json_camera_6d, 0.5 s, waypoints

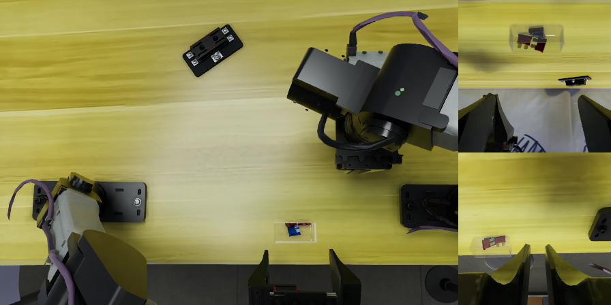R 180 17 594, 11 13 99, 99 1 -11, 15. L 99 154 576, 7 -34 94, -100 2 9, 86. Camera 697, -10 -13 -99
{"right": {"position": [0.180, 0.017, 0.594], "rotation": [0.020, -0.991, 0.132, 0.994, 0.006, -0.111], "gripper": 0.015}, "left": {"position": [0.099, 0.154, 0.576], "rotation": [0.052, 0.939, 0.339, -0.996, 0.024, 0.087], "gripper": 0.086}}

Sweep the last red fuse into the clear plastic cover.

{"right": {"position": [0.180, 0.017, 0.594], "rotation": [0.020, -0.991, 0.132, 0.994, 0.006, -0.111], "gripper": 0.015}, "left": {"position": [0.098, 0.153, 0.572], "rotation": [0.055, 0.940, 0.336, -0.995, 0.026, 0.092], "gripper": 0.087}}
